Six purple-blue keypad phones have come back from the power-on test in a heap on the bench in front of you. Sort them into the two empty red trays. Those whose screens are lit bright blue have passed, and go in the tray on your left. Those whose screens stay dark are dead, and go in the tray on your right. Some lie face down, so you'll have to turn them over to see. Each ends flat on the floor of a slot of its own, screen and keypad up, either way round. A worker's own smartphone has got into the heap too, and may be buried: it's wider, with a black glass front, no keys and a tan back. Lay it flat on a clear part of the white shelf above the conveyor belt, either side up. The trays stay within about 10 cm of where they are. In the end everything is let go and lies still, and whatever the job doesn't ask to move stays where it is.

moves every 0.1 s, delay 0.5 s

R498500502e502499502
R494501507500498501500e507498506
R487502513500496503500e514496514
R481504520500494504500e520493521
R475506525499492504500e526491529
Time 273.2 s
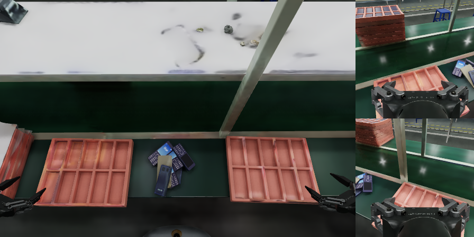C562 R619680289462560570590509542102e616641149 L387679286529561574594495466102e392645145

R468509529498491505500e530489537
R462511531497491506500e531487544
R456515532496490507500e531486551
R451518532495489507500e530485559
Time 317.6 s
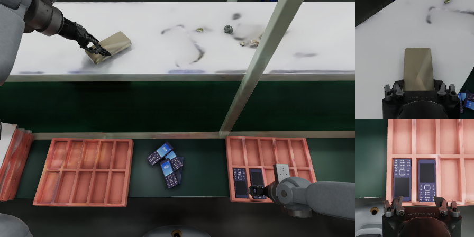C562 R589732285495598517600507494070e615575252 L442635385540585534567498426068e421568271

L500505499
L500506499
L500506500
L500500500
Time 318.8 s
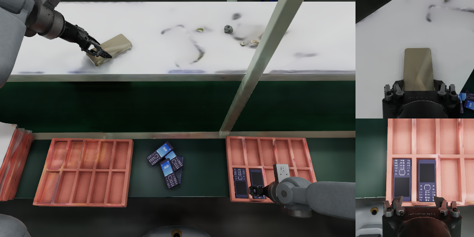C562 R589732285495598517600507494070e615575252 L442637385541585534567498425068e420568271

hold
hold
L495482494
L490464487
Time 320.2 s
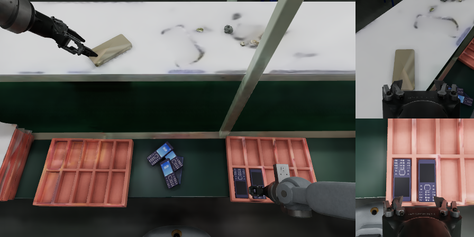C562 R589732285495598517600507494070e615575252 L439614362541584535566499425074e416554249

L497501500
L498501500
hold
hold
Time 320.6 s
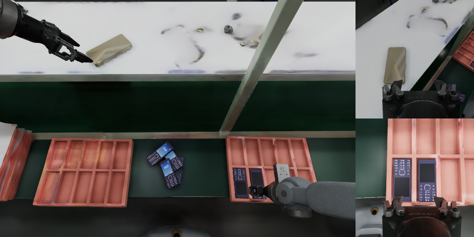C562 R589732285495598517600507494070e615575252 L440612357541585534566499425074e416550243

hold
L501510498498499499500e497501499
L507534491495498497500e488504497
L519563478492497496500e478508493
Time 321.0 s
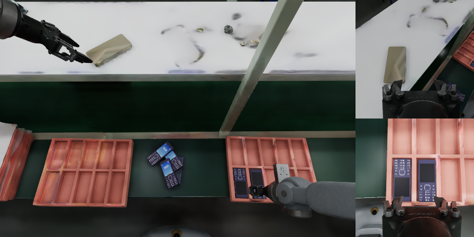C562 R589732285495598517600507494070e615575252 L439612357541585534566498425074e414551243

L531581462488498495500e472511490
L540581450487501496500e472512491
L538568450489502497500e476512492
L529542462493503498500e485508494
L515516481497502499500e494503497
L506501495
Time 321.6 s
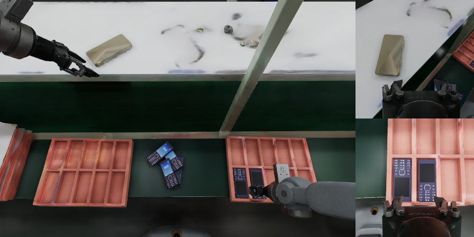C562 R589732285495598517600507494070e615575252 L443633351542586529570489430074e408553241

L503498500
L503499500
L503499500
hold
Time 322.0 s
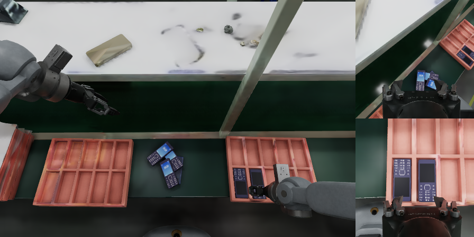C562 R589732285495598517600507494070e615575252 L452652336544588518569480430074e401557239

hold
L503502501e501500502
L508508503500501500500e499503507
L517519505501502499500e498507514
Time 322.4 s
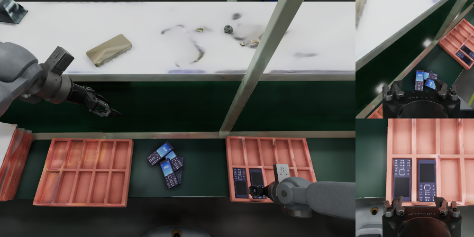C562 R589732285495598517600507494070e615575252 L453652336544588518569480430074e401557239

L526528507501503497500e496512520
L533537506501503496500e494517526
L541542507501503494500e493522530
L548546505501502493500e492527533
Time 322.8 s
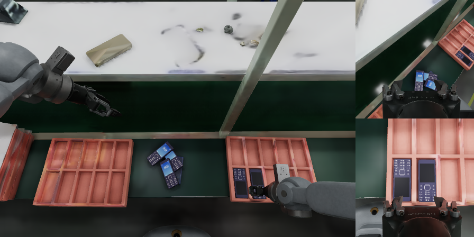C562 R589732285495598517600507494070e615575252 L455654337544588519568481429074e400559242

L552549504501500492500e491532534
L555549500501498490500e490537534
L555548497500495489500e490542532
L553547494498492489500e489546530
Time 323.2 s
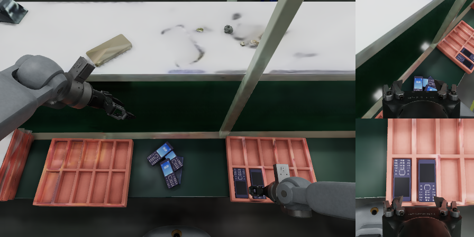C562 R589732285495598517600507494070e615575252 L467666340550585519565479427074e399564250

L550545492497489489500e490550527
L543543489495486490500e489553522
L535542486493483491500e489555517
L526541484492481492500e489555512
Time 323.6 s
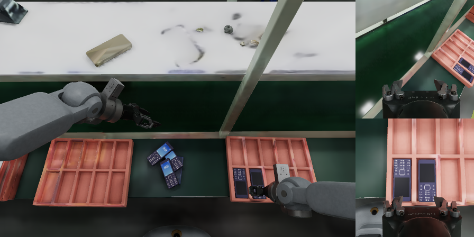C562 R589732285495598517600507494070e615575252 L488686342559577524565472429074e396579263

L516542479489480493500e489555507
L507542475487479495500e489554501
L499542472486478498500e490551497
L494541466484479499500e491548493
